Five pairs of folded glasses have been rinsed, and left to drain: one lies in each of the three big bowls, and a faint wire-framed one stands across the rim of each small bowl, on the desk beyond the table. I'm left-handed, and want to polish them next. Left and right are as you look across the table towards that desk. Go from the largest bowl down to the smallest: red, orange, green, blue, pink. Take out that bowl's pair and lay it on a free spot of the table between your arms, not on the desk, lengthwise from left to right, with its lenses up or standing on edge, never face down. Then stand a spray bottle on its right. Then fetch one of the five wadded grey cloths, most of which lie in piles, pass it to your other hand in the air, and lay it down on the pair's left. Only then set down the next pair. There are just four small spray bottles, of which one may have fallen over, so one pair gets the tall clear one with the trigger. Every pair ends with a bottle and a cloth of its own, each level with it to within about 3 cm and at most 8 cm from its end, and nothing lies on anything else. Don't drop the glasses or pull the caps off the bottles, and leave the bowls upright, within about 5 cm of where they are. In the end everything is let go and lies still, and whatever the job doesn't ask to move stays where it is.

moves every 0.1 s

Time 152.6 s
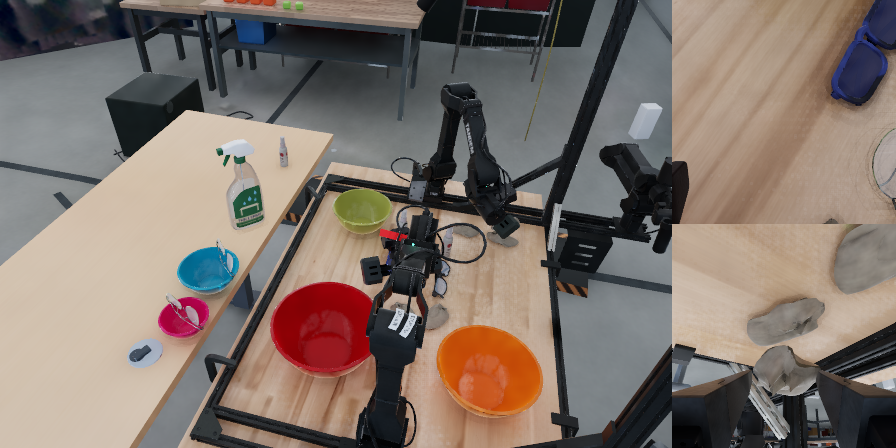C540 R624729526561577519470500595054 L535706461484569571598501521079

R500484499
R500485500
R500485500
R500489500
R500489500
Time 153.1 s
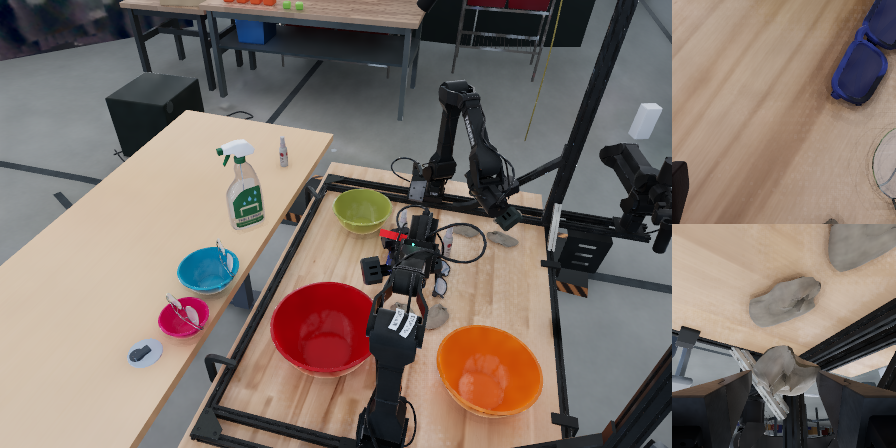C540 R624722526561577519470500595054 L535706461484569571598501521079

R500487500
R500485500
R500484501
R500485500
R500489500
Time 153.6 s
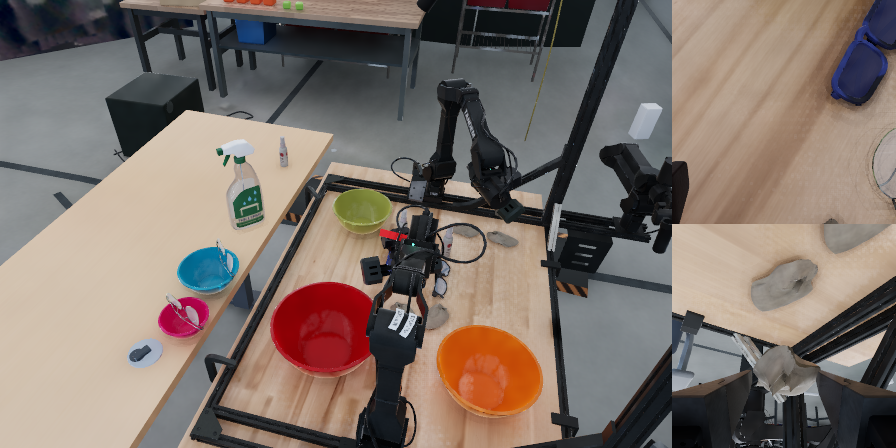C540 R624715526561577519470500595054 L535706461484569571598501521079

R500495500
hold
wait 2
R496493490500505500500
R487477471500514501500
R478464458500521502500
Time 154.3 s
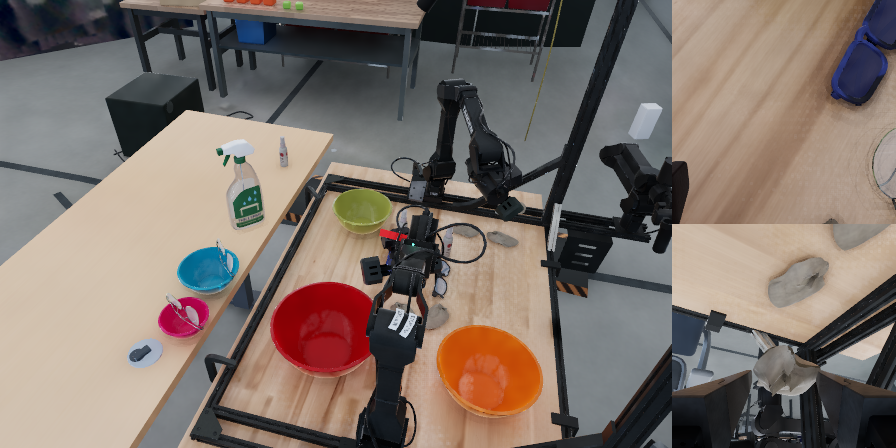C540 R621709519562577511482500598054 L535706461484569571598501521079

R479468466500518502500
R489485484500509501500
R498497497
hold
hold
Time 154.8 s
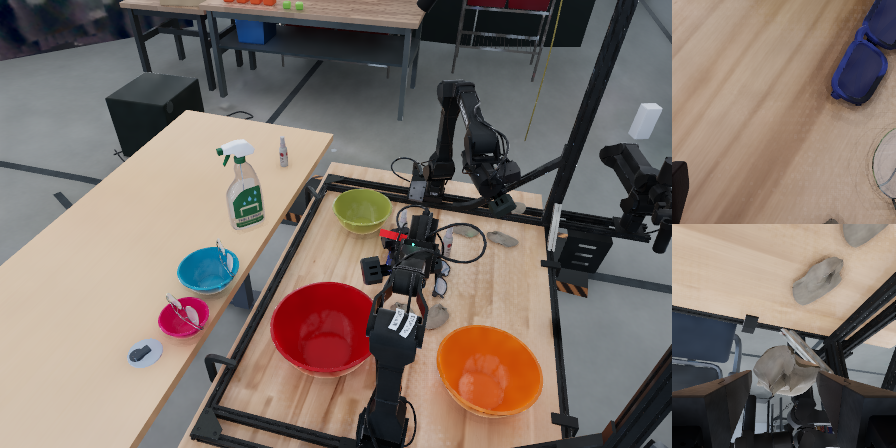C540 R617703513562578504494499600054 L535706461484569571598501521079

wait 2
R496501494500503500500
R484505478500512501500
R465509457500523502500
R444514442500534502500
R424516435500541501500
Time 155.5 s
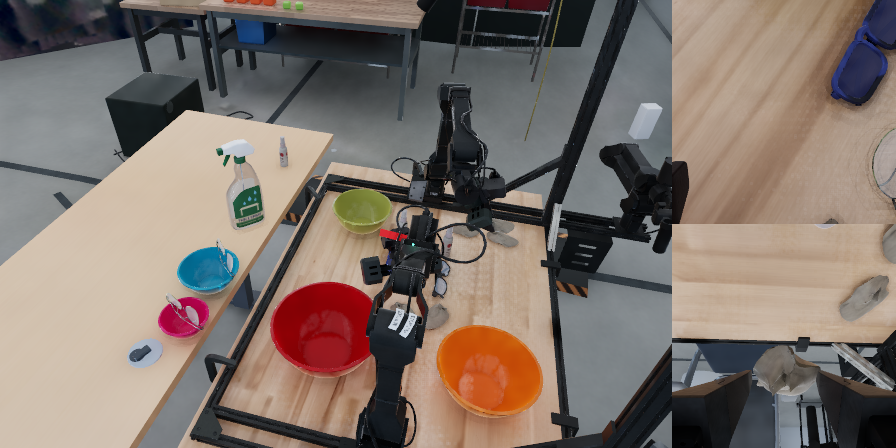C540 R600707496558580482529500596054 L535706461484569571598501521079

R405518436499547500500
R390518445499549500500
R381517460498549499500
R383515475497545498500
R396513489497539498500
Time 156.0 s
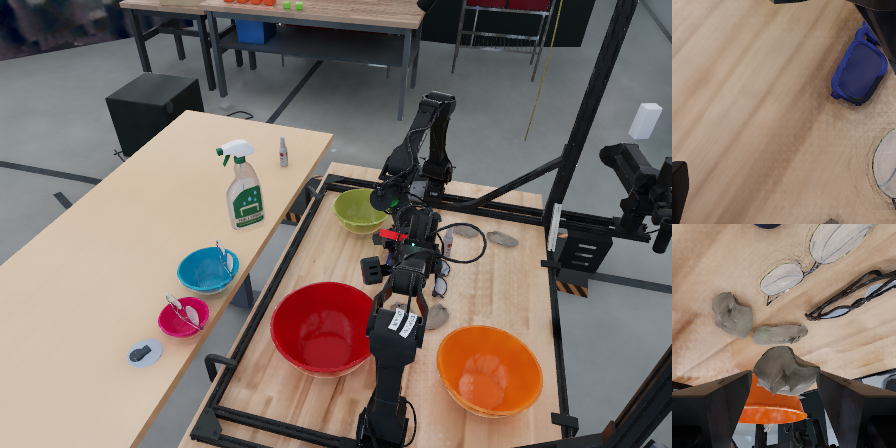C540 R547717477527578444590501544054 L535706461484569571598501521079

R419510499498530498500
R450505502498519499500
R480502501499507499500
R496500500
hold
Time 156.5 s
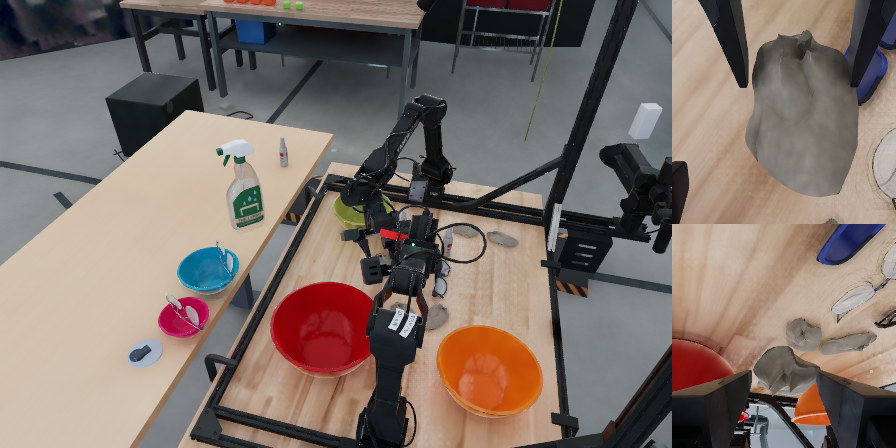C540 R530719477515577438597500523054 L535706461484569571598501521079

hold
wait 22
L500504504
L497509507
L497511510
L497511509
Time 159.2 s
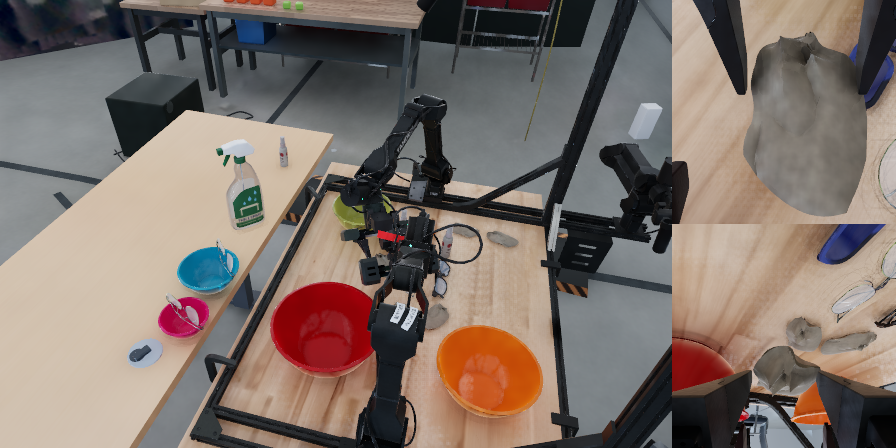C540 R530719477515577438597500523054 L534709464484569571598501522079

L497510509
L497511510
L497511510
L498509510
L498508509
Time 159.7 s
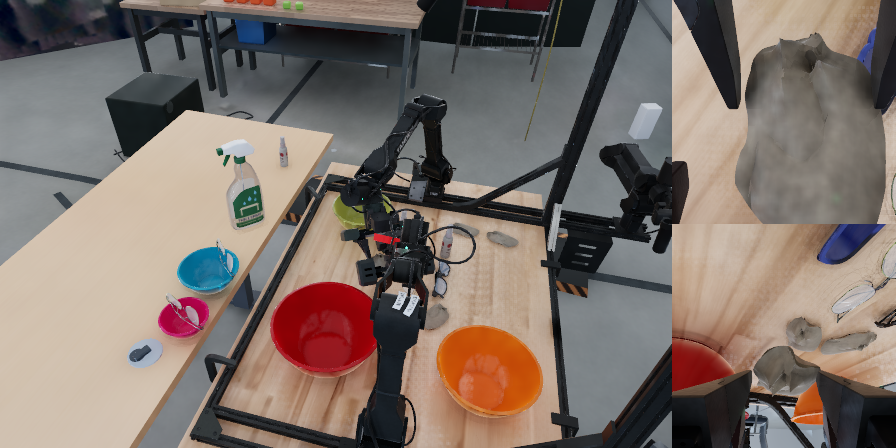C540 R530719477515577438597500523054 L533714468484569570598501521079

L498507508
L499506506
L499504505
L500502502500500501494
L500501500500500501494
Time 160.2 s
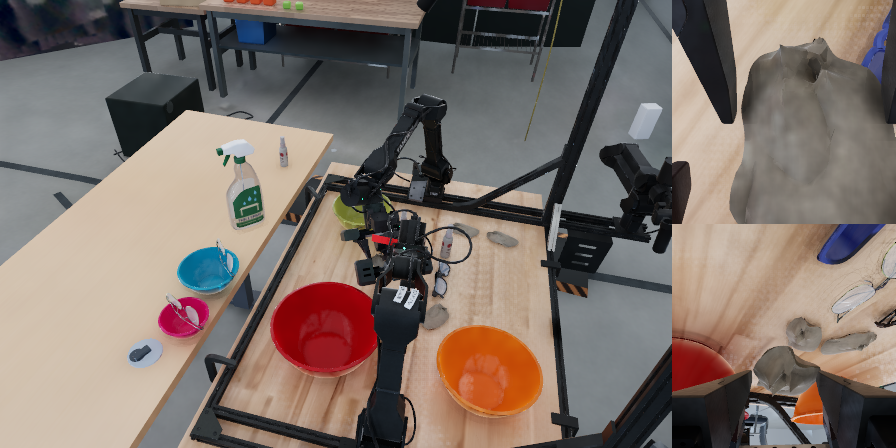C540 R530719477515577438597500523054 L533716470484569571598501521076

L500500500500500500488
L500500500500501500488
L499500500500500500488
L500501500500500500488
L500500500500500500488
